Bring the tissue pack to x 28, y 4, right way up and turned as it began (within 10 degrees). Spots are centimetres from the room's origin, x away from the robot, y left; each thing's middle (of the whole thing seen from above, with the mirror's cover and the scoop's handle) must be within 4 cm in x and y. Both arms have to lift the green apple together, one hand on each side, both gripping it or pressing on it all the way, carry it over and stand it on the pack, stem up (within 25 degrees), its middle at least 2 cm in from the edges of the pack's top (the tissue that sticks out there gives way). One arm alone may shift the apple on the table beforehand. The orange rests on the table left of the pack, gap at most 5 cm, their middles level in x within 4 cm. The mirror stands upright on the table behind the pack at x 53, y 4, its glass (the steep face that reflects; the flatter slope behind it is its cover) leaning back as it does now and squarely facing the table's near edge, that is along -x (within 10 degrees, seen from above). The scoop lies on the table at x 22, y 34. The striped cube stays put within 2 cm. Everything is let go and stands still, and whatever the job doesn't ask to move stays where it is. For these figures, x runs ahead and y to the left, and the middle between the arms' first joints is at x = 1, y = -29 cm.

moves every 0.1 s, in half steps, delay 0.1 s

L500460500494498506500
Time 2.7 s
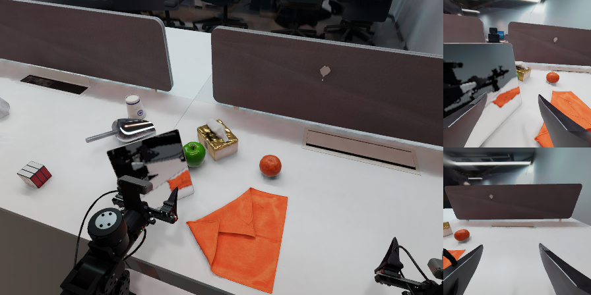C546 R596628309528498596596499472088 L457637350536508593593493464088

L500422500486498510500
L496386501485494513500
L492386502480490517500
L485404507472484517500
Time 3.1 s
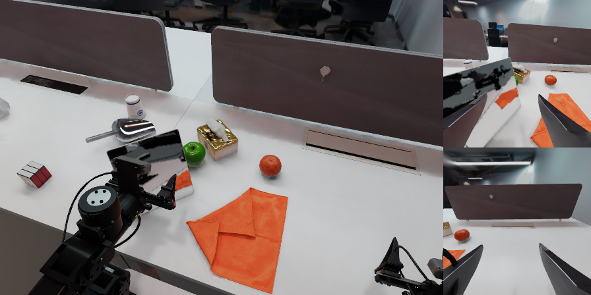C546 R596628309528498596596499472088 L458620350535518592594495466088

L478422509467478514500
L474444510464472511500
L472454511464470507500
L470462511464468505500
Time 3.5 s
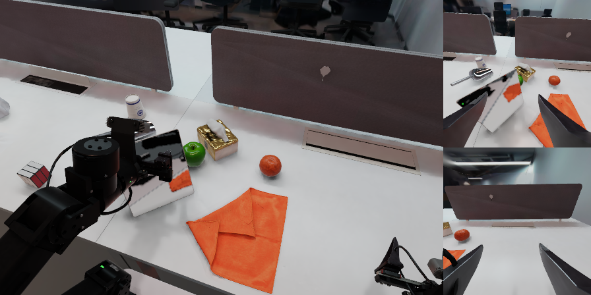C546 R596628309528498596596499472088 L455603353519542589598498480088

L472462511466468504500
L471464509466468504500
L471464507466470504500
L471466507468470504500
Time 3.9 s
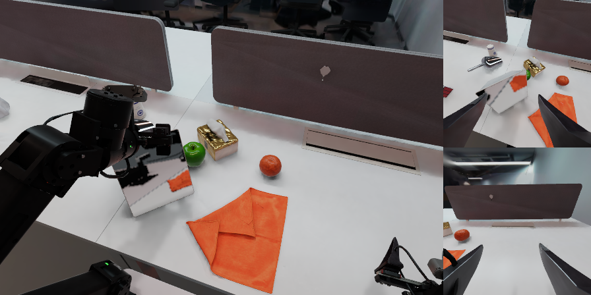C546 R596628309528498596596499472088 L452595356505559581600497496088

L472470504468472505500
L479484498480482504500
L484498495492490502500
L490498495
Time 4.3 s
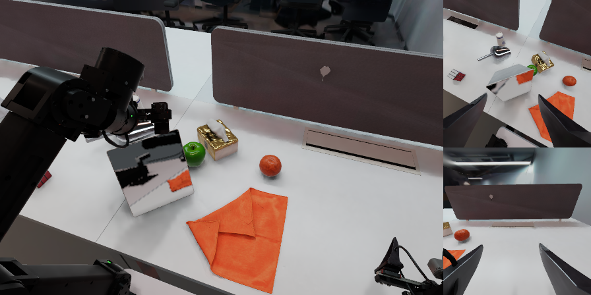C546 R596628309528498596596499472088 L449591357494571570600500509088

L493494498
L493494498
L493494498
L494496500
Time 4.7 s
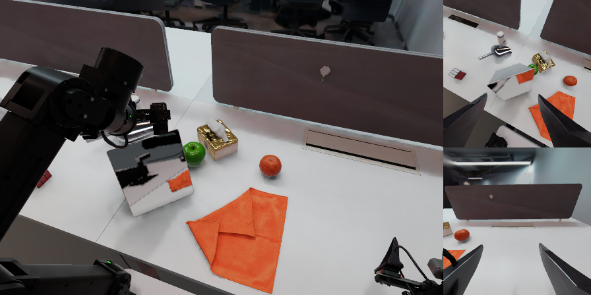C546 R596628309528498596596499472088 L449591357493572569599500510088

L496498499
hold
hold
hold
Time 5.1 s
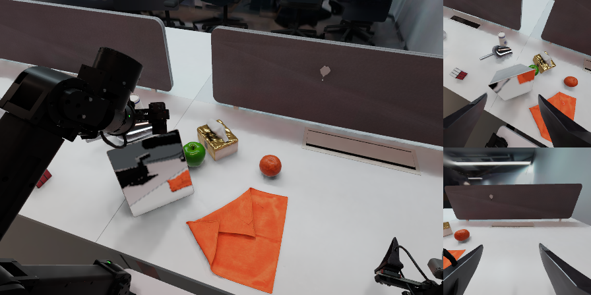C546 R596628309528498596596499472088 L448590357492571570599500511088

hold
L482514518497508503460
L465526536495518504460
L466532548494528502469
L471530550496534501488
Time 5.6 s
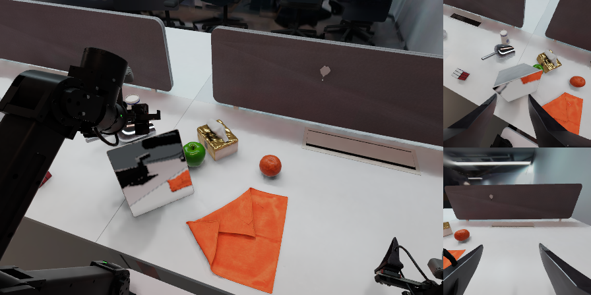C546 R596628309528498596596499472088 L442594361493574567600502509050

L471530550496534501500
L471530549496532501500
L469528549496530499500
L467528550496526499500
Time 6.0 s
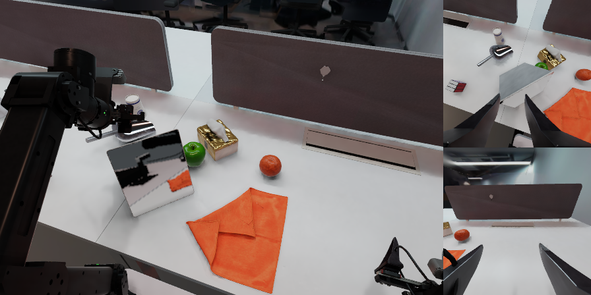C546 R596628309528498596596499472088 L433601370503577564600502494043

L467528550498524499500
L466526548499524498500
L465526548499524498500
L464526547499524498500
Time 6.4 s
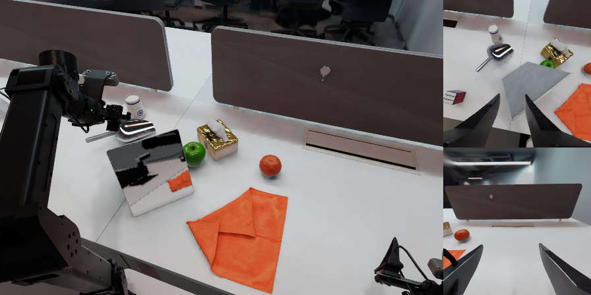C546 R596628309528498596596499472088 L425608378510580559598500482043

L466528546500522500500
L465530544500522500500
L465530544501524502500
L463532543502524501500
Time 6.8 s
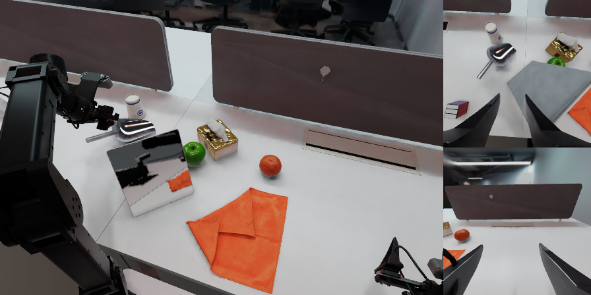C546 R596628309528498596596499472088 L414616387516582554596500471043

L464534540503526503500
L464536540505526503500
L467538542505524503500
L467538542507524504500
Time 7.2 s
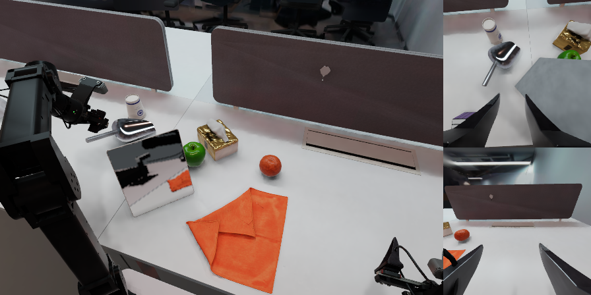C546 R596628309528498596596499472088 L407624394520583551592502460043

L468538539508524506500
L466538540510524505500
L468538539510522505500
L468540539510522505500
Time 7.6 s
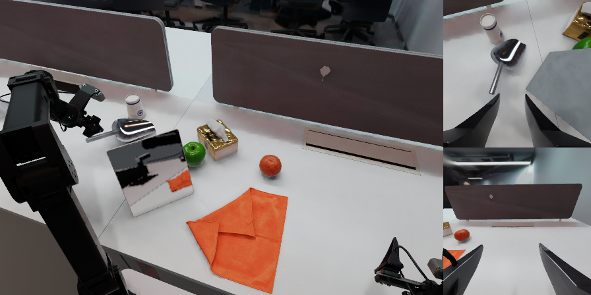C546 R596628309528498596596499472088 L398635401523583550585508449043

L485520526509516503500
L486518523509514501500
L485518526509516501500
L483526526509514501500
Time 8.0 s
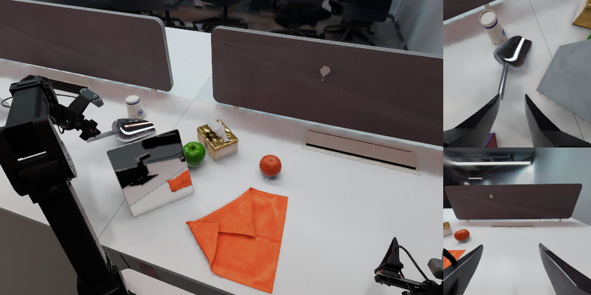C546 R596628309528498596596499472088 L393640405523583551581512443043

L495512516506510500500
L498504515508510500500
L496504516508510500500
L495510516506510498500
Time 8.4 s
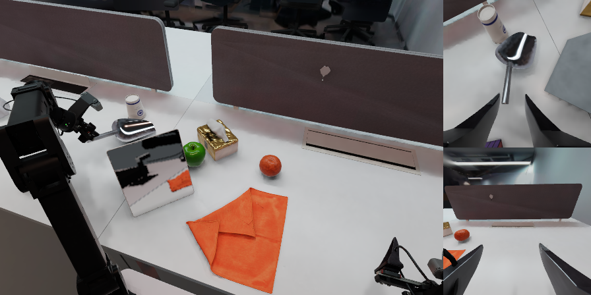C546 R596628309528498596596499472088 L390644408524583551578515439043

L498506513506508498500
L501504510506508498500
L499504511506508498500
L500506513506508498500
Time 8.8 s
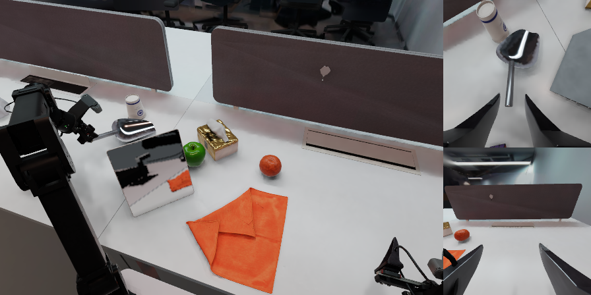C546 R596628309528498596596499472088 L388647409524583551576517437043

L500504513506508498500
L503498510505506496500
L506494506505504496500
L507492504505504494500
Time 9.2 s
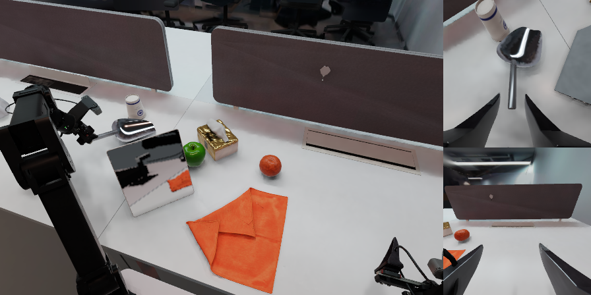C546 R596628309528498596596499472088 L387648410524583551575518436043

L509492503505504494500
L509492503505504494500
L509494503505504494500
L507496502
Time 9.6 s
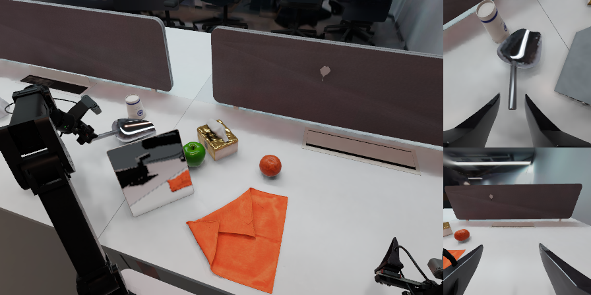C546 R596628309528498596596499472088 L387648411526582552574518436043

L504498501
hold
hold
hold
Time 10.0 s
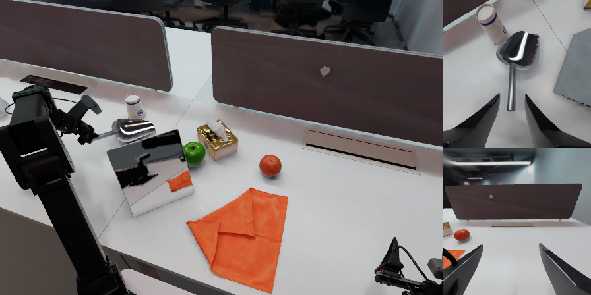C546 R596628309528498596596499472088 L388648411527581552574517435043

hold
L504516513501498502500
L508532527501496502500
L509544537
L509552537498494501500
L506544527498494501500
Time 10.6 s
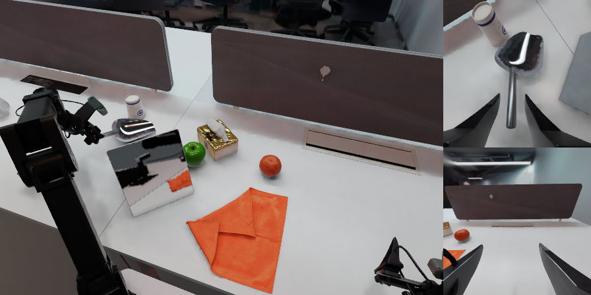C546 R596628309528498596596499472088 L390653416527580553574518435043

L503534522
L501526518
L502522514
L500512508499498502460
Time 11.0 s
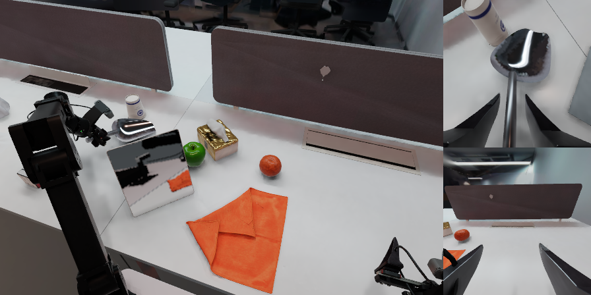C546 R596628309528498596596499472088 L391659419527580553575517436043

L497506505499498502460
L496504501499498502473
L496504501498498501494
L498504501
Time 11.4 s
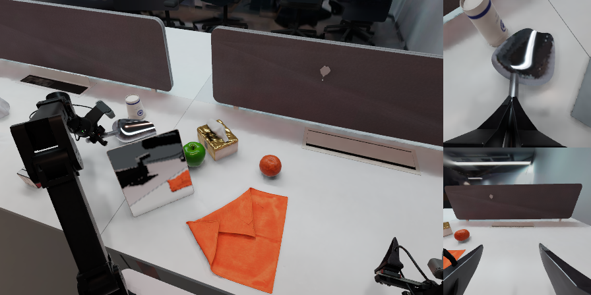C546 R596628309528498596596499472088 L392660420526580554575518437004

L498504501
L498504499
L498484499
L498464499
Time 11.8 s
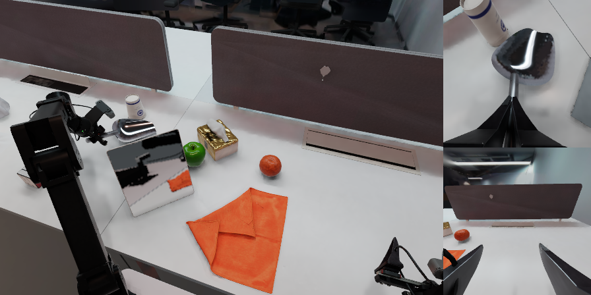C546 R596628309528498596596499472088 L391660420526581553575518437004

L500448500
L505438503
L505456503
L505474503
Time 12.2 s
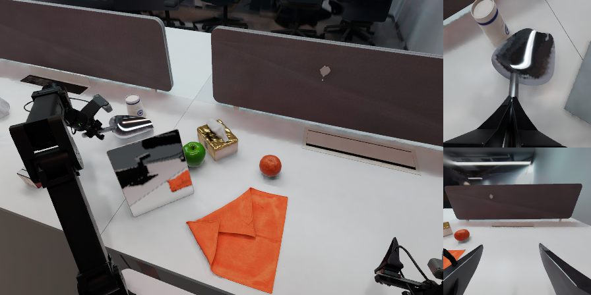C546 R596628309528498596596499472088 L391653420524582551576517437004

L505482503
L504482505506502498497
L504482505506502498497
L504482505506502498497
L504484505
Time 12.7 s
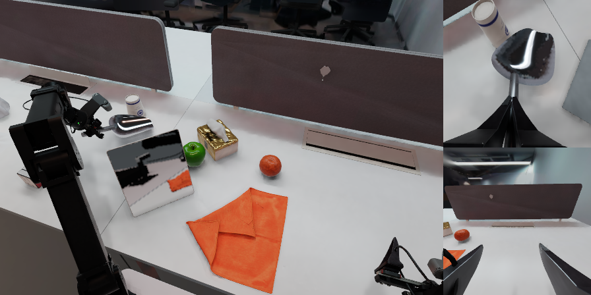C546 R596628309528498596596499472088 L391653420524583551576517437004

L504486505
L505490503
L502494501
hold
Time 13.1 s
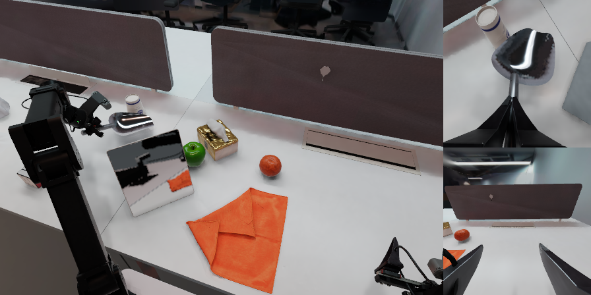C546 R596628309528498596596499472088 L391651420525581552576517437004

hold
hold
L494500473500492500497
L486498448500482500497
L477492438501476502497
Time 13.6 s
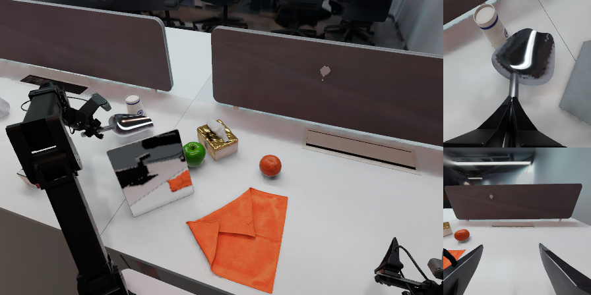C546 R596628309528498596596499472088 L391651415525582552578515440004

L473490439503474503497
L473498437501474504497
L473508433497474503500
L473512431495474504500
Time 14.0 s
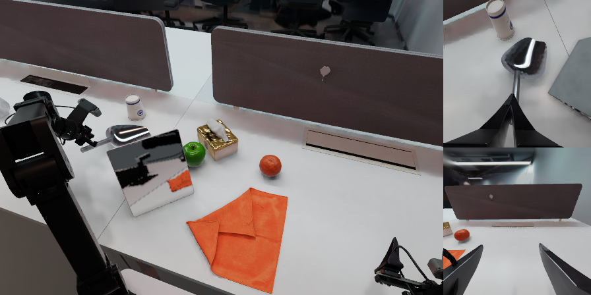C546 R596628309528498596596499472088 L388648404518579558585517450000

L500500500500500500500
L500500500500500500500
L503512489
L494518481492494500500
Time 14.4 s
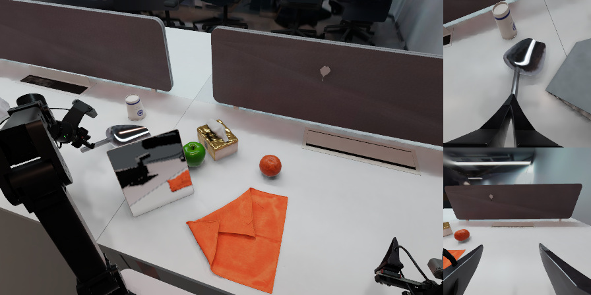C546 R596628309528498596596499472088 L388646400517577561587517454000

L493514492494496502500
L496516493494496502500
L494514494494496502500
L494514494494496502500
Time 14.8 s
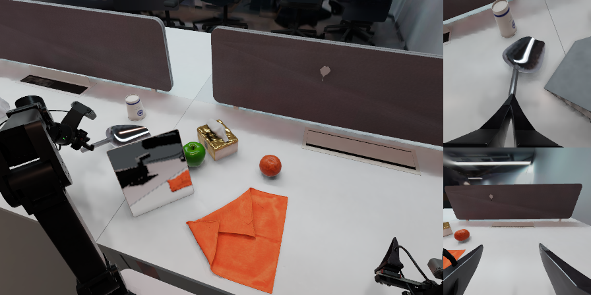C546 R596628309528498596596499472088 L388646400517577561587517454000

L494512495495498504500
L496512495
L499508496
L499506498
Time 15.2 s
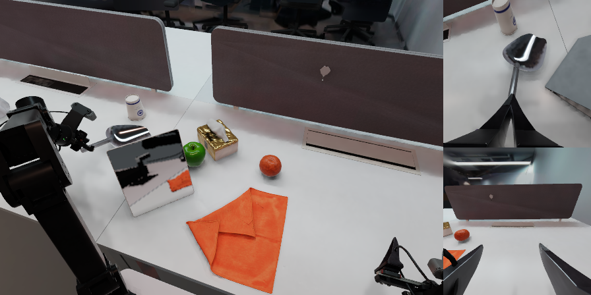C546 R596628309528498596596499472088 L387647400515579560588518455000

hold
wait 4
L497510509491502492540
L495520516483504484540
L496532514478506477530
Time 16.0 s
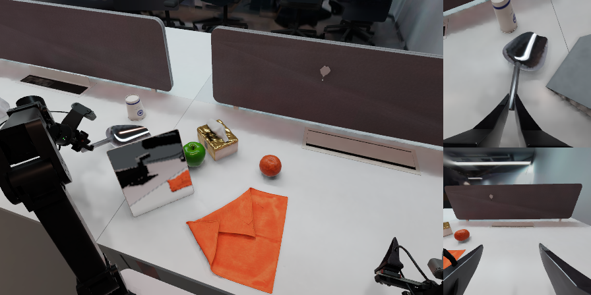C546 R596628309528498596596499472088 L386649402518581555588512454031

L500536508478508475511
L508542514487504483500
L519546521495502491500
L521538527
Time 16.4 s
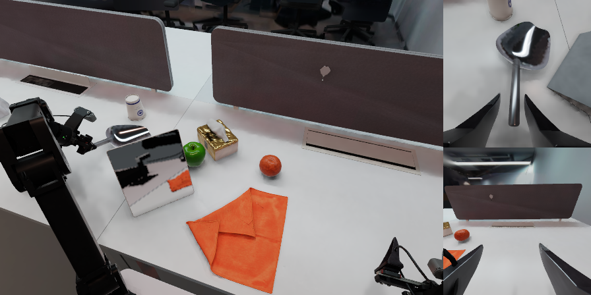C546 R596628309528498596596499472088 L386658404528585546587498450042

L516532526
L508522520
L505516515
L503506510502498499460
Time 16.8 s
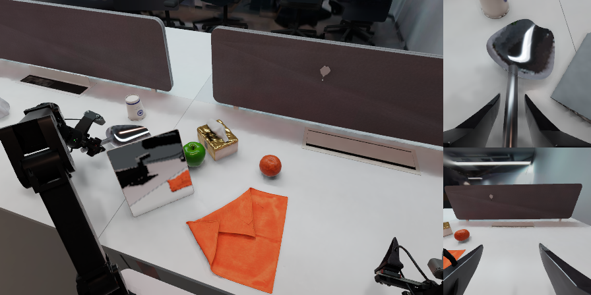C546 R596628309528498596596499472088 L389663408529584546586498450042

L501500504502498499460
L499498502500498500474
L499498502500498500494
L499496502
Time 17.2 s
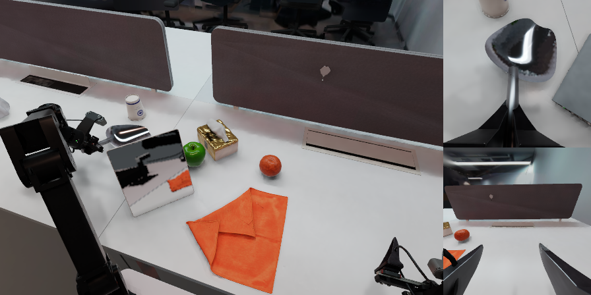C546 R596628309528498596596499472088 L389664408529584546587498450002

L499496502
hold
L499478502
L501458502
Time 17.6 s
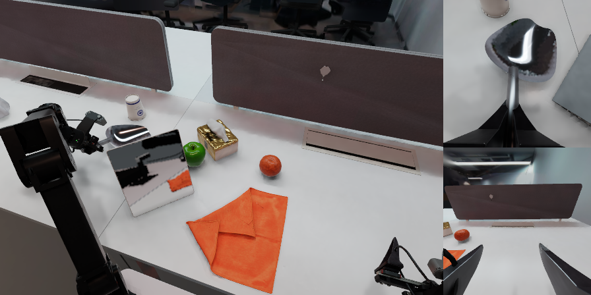C546 R596628309528498596596499472088 L389664408528584546587498451002

L502444501
L505436503
L505452503505502496499
L504470501505502496499
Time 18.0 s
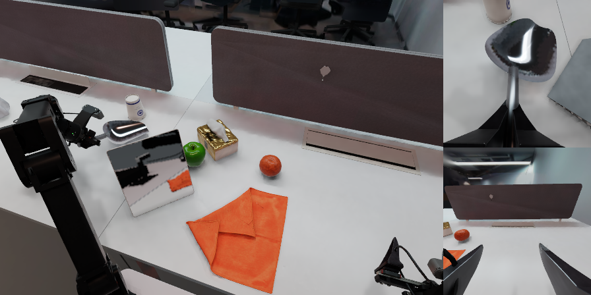C546 R596628309528498596596499472088 L389657408527585544587498451002

L504484501505502496499
L506484505506502498499
L506484506506502498499
L506484506506502498499
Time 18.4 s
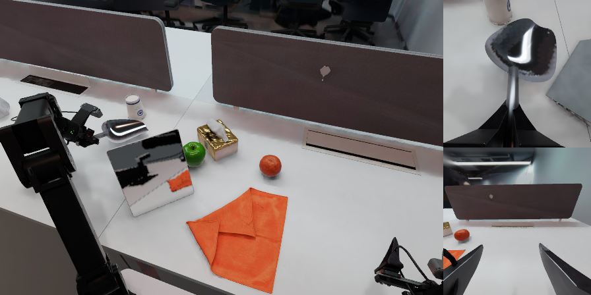C546 R596628309528498596596499472088 L388656408527585544587497452002

L506484505506502498499
L506488505506502498499
L504494505
hold
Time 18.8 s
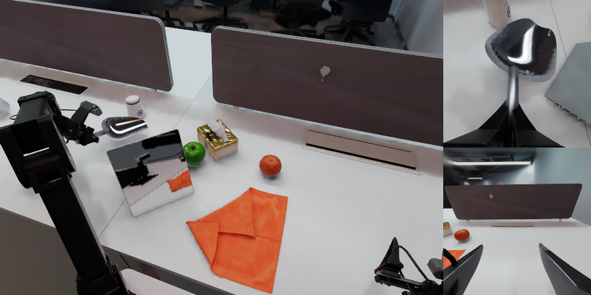C546 R596628309528498596596499472088 L389654409528584546587498451002

hold
hold
L490504474499496498499
L478504448500492500499
L467498433501490502499
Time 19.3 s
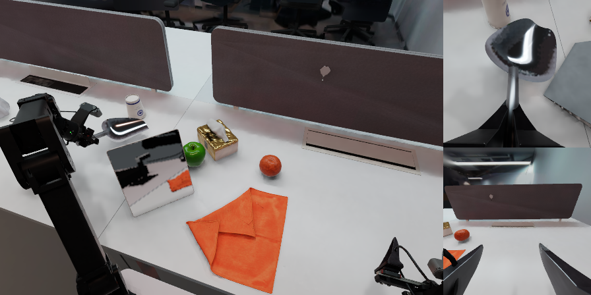C546 R596628309528498596596499472088 L388655404528584546588496453002

L464492436503490503499
L468494437502490501499
L470496436500490500499
L469498434500490500499
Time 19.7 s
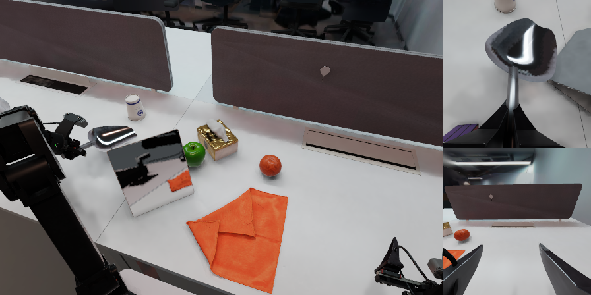C546 R596628309528498596596499472088 L383654392524584549591497459002

L469500434500490500499
L469500434500490500499
L469500434501490502499
L471502433502492501499
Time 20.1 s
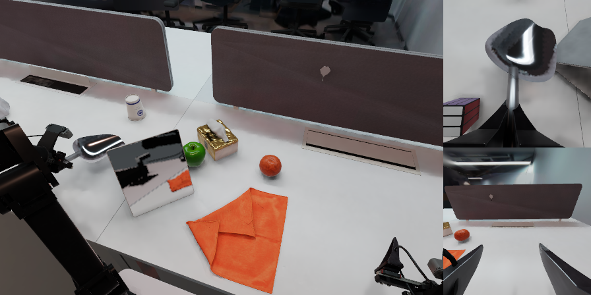C546 R596628309528498596596499472088 L376653378520584550594498467002

L472506435502492499499
L474512435500492500499
L474518437500492500499
L486512460
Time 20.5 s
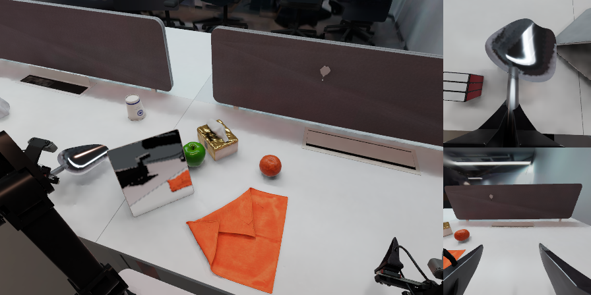C546 R596628309528498596596499472088 L371655366517584552596498472002

L486514469500496500499
L488514466501496498499
L486516460499494498499
L492512473
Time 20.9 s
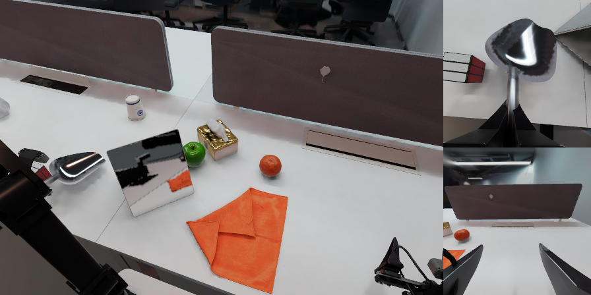C546 R596628309528498596596499472088 L368657359515584553597498476002

L498516486
L497520489499498498499
L497522489
L497522490
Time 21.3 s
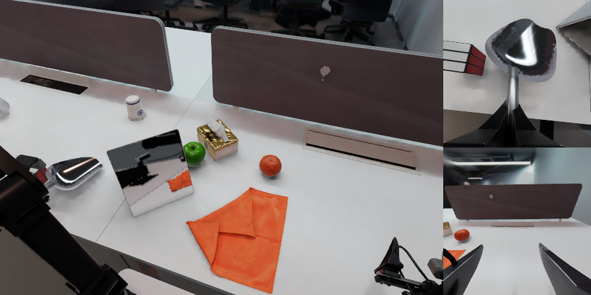C546 R596628309528498596596499472088 L367659356513584553597499477002

L500522492
L500520492
L499520490499498498499
L501518491
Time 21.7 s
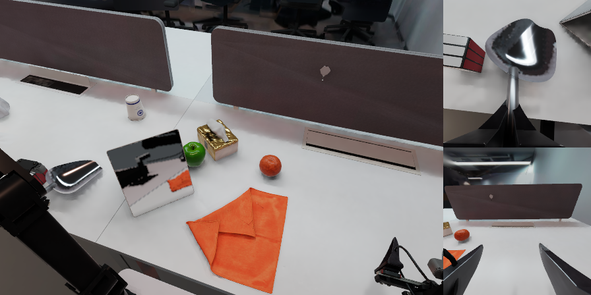C546 R596628309528498596596499472088 L366662355513584553598499478002

L503514495
L501508498
L501506498
L503506497
